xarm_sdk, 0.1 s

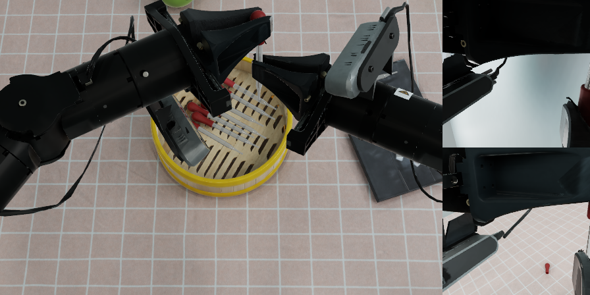R 264 -36 341, 52 84 -17, 81 -54 -23, 5. L 281 -21 394, 44 -90 -6, 86 44 -27, 10. Camera -14 6 865, 35 1 -94, -3 -100 -2
right.set_servo_cartesian([264.3, -35.8, 341.5, -126.3, -73.7, 3.7])
right.set_gripper_position(43)
left.set_servo_cartesian([281.0, -21.2, 394.2, -103.2, 74.0, -166.6])
left.set_gripper_position(88)

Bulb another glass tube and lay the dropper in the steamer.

right.set_servo_cartesian([262.8, -42.1, 373.9, -112.6, -76.4, -10.8])
right.set_gripper_position(0)
left.set_servo_cartesian([275.4, -27.5, 363.1, -116.0, 72.5, -181.1])
left.set_gripper_position(0)
